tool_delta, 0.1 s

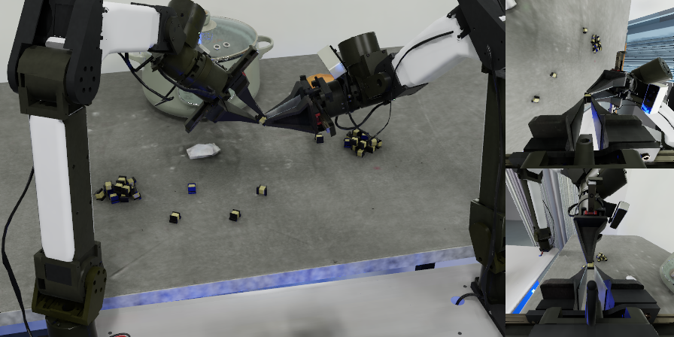R 29 591 1085, -95 22 -21, -21 -2 98, 12. L 5 580 1076, 73 67 16, 65 -74 15, 12. Camera 748, 0 53 85, 100 0 0

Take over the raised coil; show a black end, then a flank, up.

R500500500500500500515 L500500500500500500488
